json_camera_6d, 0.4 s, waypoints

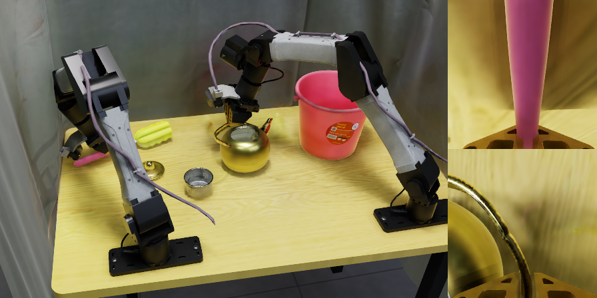R 21 -76 1352, -38 77 52, -35 -64 68, 7. L -310 -2 1357, 38 60 71, -49 -52 70, 1. Camera 852, 0 -79 -61
{"right": {"position": [0.021, -0.076, 1.352], "rotation": [-0.857, -0.072, -0.510, -0.353, -0.639, 0.683], "gripper": 0.007}, "left": {"position": [-0.310, -0.002, 1.357], "rotation": [-0.787, 0.609, -0.095, -0.489, -0.523, 0.699], "gripper": 0.001}}

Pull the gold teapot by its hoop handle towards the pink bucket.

{"right": {"position": [0.009, -0.067, 1.312], "rotation": [-0.623, 0.085, -0.777, -0.691, -0.527, 0.495], "gripper": 0.000}, "left": {"position": [-0.309, -0.002, 1.357], "rotation": [-0.789, 0.608, -0.093, -0.487, -0.525, 0.698], "gripper": 0.001}}
